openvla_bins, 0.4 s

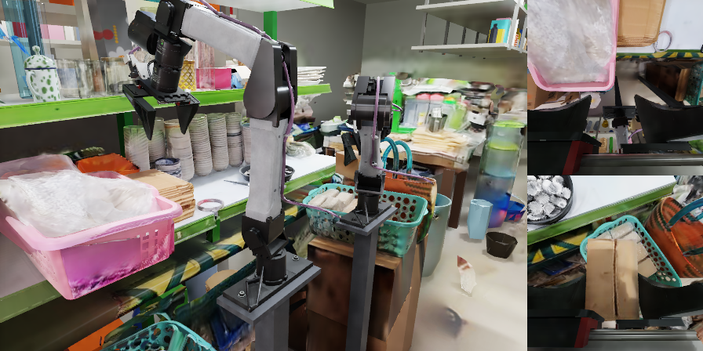R 339 -58 1293, -32 34 88, 90 -19 40, 81. L -223 -104 791, -34 76 55, 65 -23 72, 87. Camera 434, 0 -96 -29

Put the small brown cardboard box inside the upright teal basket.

162 132 138 128 171 141 119 128 128 128 128 128 128 255
